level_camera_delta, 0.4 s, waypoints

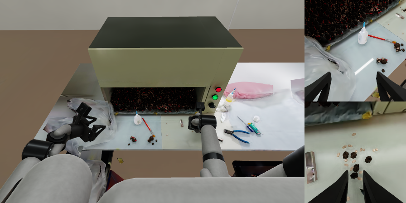R 235 688 488, 7 82 56, 99 0 -12, 20. L -239 544 389, 53 53 66, 77 1 -64, 63. Base. Camera 717, 0 72 69, 100 1 0

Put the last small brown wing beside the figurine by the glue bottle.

R497510501500500501499 L500500500500500500501 B500500500
